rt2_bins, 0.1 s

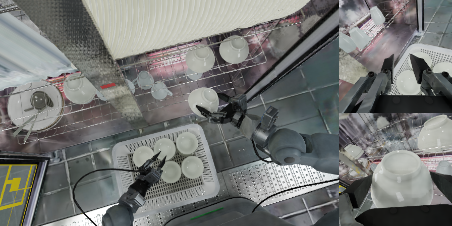R 469 -96 551, 78 48 -40, 33 -86 -38, 99. L 343 111 357, 55 -70 -45, -83 -48 -28, 29. Camera 296 95 1318, 21 -7 -98, -32 -95 0

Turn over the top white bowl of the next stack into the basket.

0 126 137 123 140 133 128 109 129 124 136 119 126 128 180
